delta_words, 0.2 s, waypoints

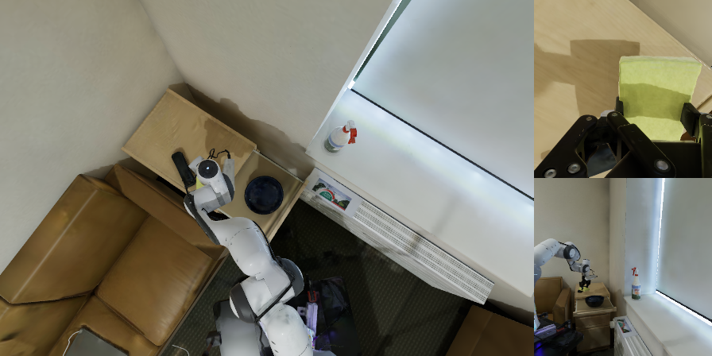R -250 1306 190, -14 99 1, 1 1 -100, 62. Camera 1373, 1 99 16, 100 -1 0

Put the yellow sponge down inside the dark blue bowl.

R right 4 up 9 near 12 tipnear 1 close 41
